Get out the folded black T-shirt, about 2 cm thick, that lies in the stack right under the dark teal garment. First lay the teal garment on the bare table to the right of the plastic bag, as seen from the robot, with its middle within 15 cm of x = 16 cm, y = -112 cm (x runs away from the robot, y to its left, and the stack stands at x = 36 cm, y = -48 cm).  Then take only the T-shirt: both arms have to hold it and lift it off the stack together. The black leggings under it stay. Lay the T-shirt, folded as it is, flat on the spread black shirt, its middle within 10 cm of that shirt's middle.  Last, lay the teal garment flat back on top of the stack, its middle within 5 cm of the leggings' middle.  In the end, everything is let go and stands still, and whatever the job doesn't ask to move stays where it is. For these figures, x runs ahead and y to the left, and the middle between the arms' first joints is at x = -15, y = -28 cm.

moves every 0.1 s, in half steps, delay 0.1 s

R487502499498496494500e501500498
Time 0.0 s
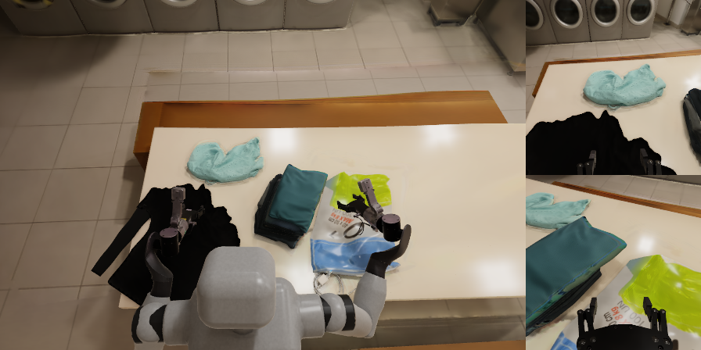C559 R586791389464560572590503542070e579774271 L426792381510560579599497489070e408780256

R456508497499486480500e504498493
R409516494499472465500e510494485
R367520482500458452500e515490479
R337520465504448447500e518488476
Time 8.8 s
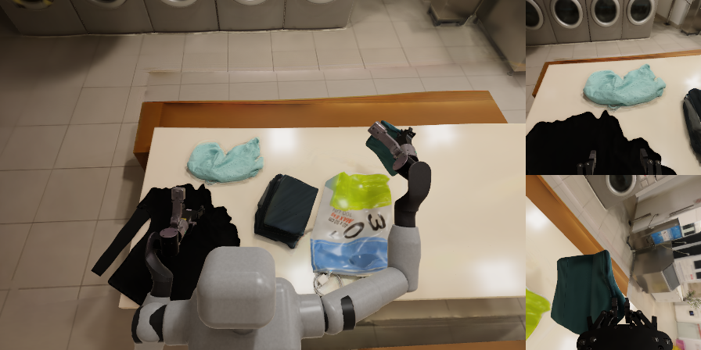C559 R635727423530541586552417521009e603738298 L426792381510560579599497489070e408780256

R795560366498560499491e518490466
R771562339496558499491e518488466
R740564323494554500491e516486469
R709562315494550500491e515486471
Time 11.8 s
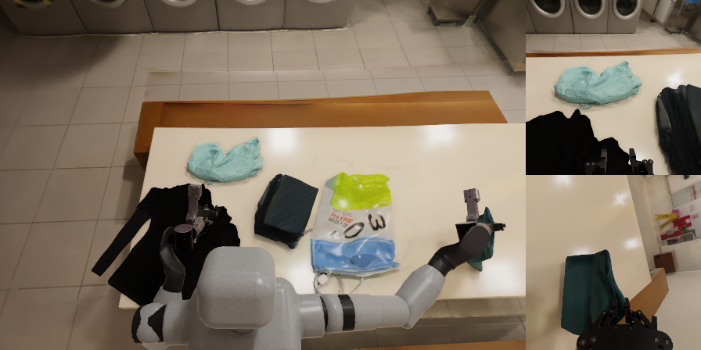C559 R713773352577554535562424480009e603750277 L447793381522563574598487482036e415783262

R446548515505500511491 L554500502496506493500e508502521
R446548515505500509491 L554500502496506493500e502500522
R448550514503500510491 L549500503497506497500
R448550514503500512491 L551500503496506495500
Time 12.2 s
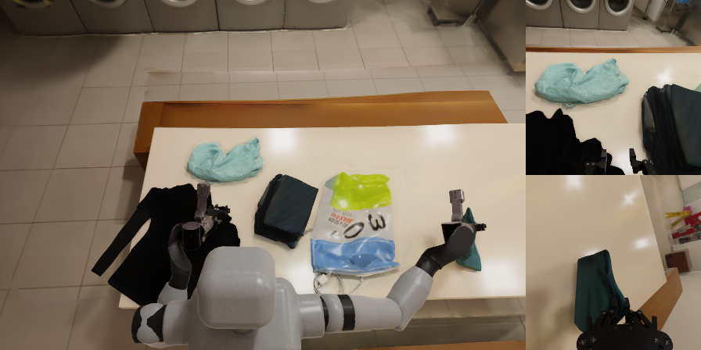C559 R704781355573558536567429478009e599755276 L456793381527564572596482479036e417783265

R446550517503500512491 L554500500496506493500
R446554517503500510491 L554502500496506493500e501500520
R444562515503500512491 L556502499496506493500e494498522
R446560515503500512491 L546504502497506497500
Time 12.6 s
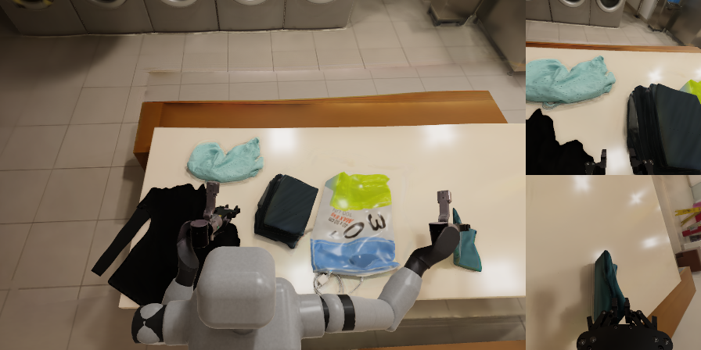C559 R693791359569562538572435476009e594761276 L468794381534565568594476476036e421784269

R450556516503500512491 L551504503496506495500
R448558516503500512491 L554504502496506493500
R450556516503500512491 L554504502496506493500e496496524
R452560515503500512491 L554504502496506493500e489496528
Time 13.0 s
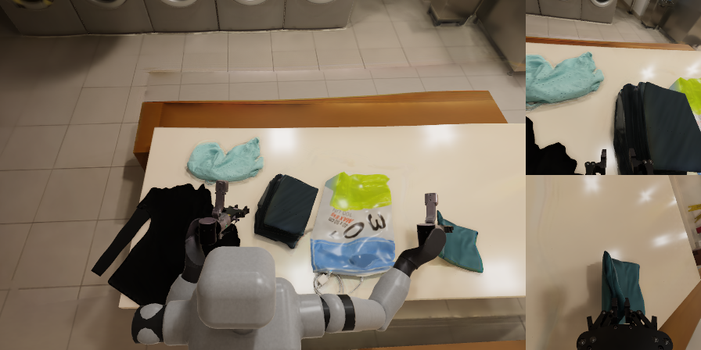C559 R683802362564566539576441475009e588766277 L478795381539565565592472473036e423783272

R454560514503500510491 L549506503497506497500
R452562515503498510491 L550506501496506495500
R462568512503498512491 L556506501496506493500e499494525
R474572509503500512491 L560508500495506491500e492492531
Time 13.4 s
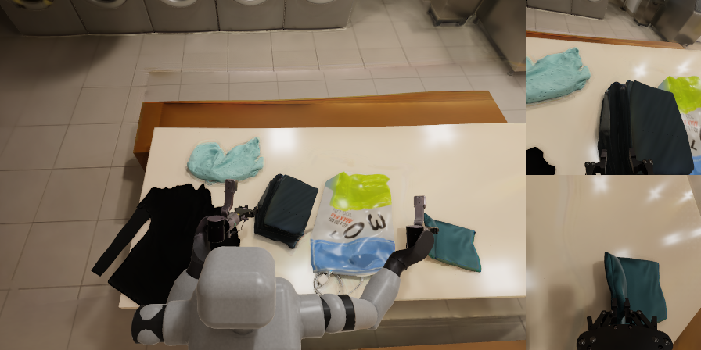C559 R675813365560569541580446474009e583770278 L488796381545565561589467470036e424783277

R479568506503502510491 L550508501496506495500
R485544504502500506491 L529506500
R498536499 L525502501e485492523
R509534495503500503491 L525502501499502496500e477490529
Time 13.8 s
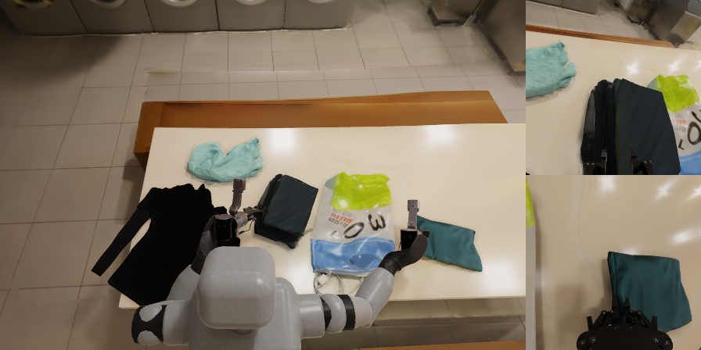C559 R672824366556571542583450474009e580772280 L497798381549565558587462469036e423782281

R509534494 L519504503
R511524493 L515504502500502500500
R509520495 L516502500498502499500e487492520
R509516495 L515500500e481490522
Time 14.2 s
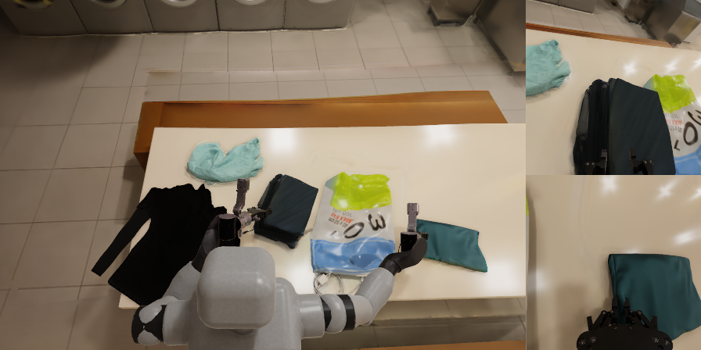C559 R673830366555572543583452473009e581771281 L501798381551565557586460468036e421781285

R507514496501502504491 L505502505
R507514496 L507502502500502500500
R505514496 L509502502
R505514495 L511502501
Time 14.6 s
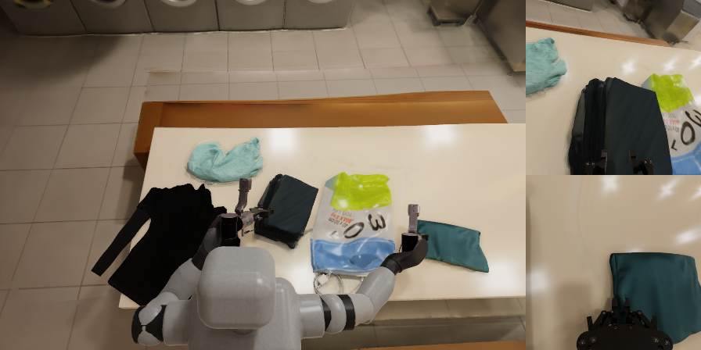C559 R674833365554572543584453473009e581770283 L503799381552565556586460467036e419779288

R505510495 L510500499e487494512
R503506495 L506498500e485494512
L497500503
hold
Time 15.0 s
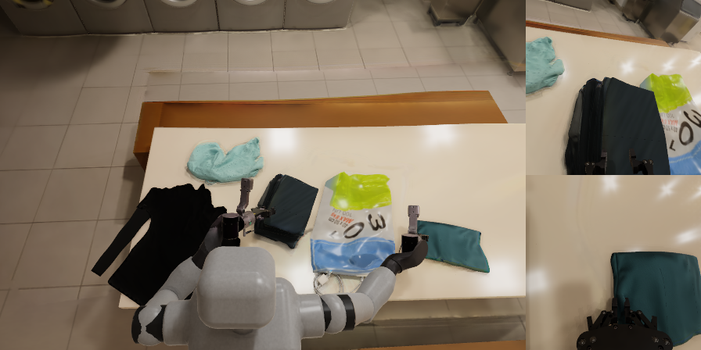C559 R675834365554572543584453473009e582770283 L505799381552565556585460467036e418779289

hold
hold
R499498498500500500527
R500496500500500500527
R499486498500500500522
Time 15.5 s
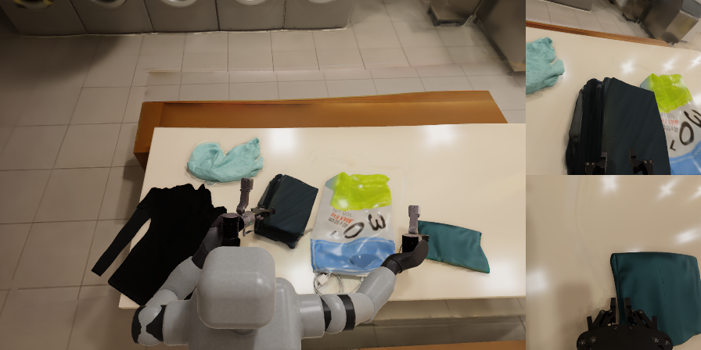C559 R675833365555572543584453473021e582770283 L504799381552565556585460467036e418779289

R499476498499500502506
R499434498
R503394497
R506374500
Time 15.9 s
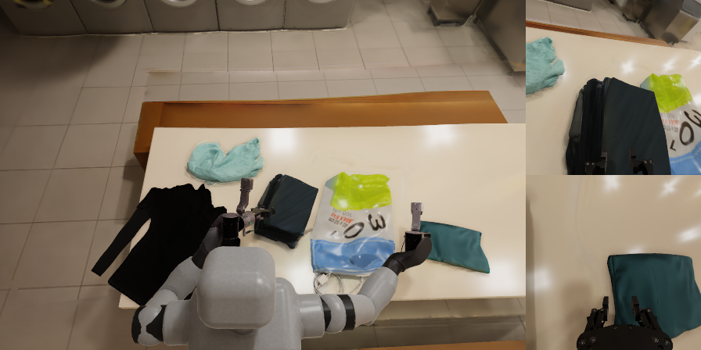C559 R674825365553574542585455473035e583770281 L504799381552565556585460467036e418779289

R506376498
R504424499
R506472498
R499504496
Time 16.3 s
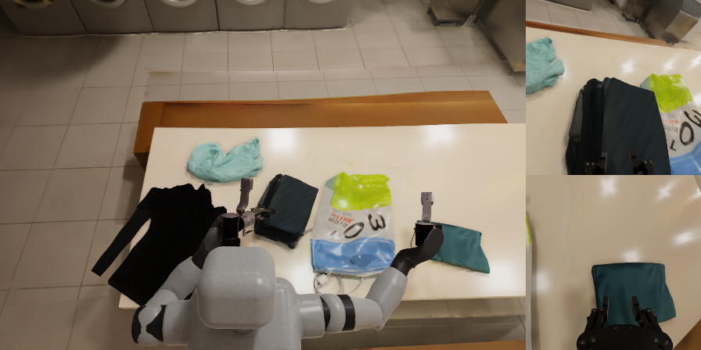C559 R675805365554572543584454473035e587767278 L504799381552565556585460467036e418779289

R499504496
R499504496
R499504496
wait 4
R496496509501498498500e499502502
R489484534502490493500e500498506
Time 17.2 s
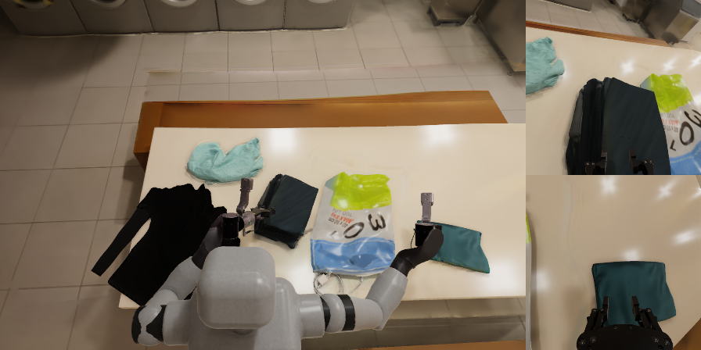C559 R675806365554573543584453473035e587767278 L504799381552565556585460467036e418779289

R474466571503476487500e504494515
R457444607502464479500e508488523
R437428633505454472500e512484528
R414418650504444468500e513480532
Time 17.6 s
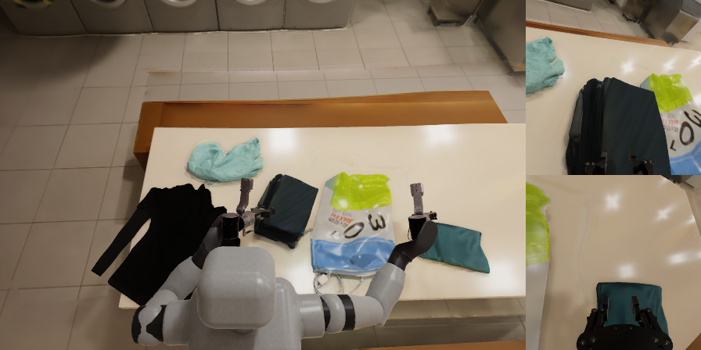C559 R669798380553566554582444488035e588766280 L504799381552565556585460467036e418779289

R390412658503438464500e516476537
R363408659504432462500e517472539
R338414650503426458500e517470539
R320426632500422454500e519466538
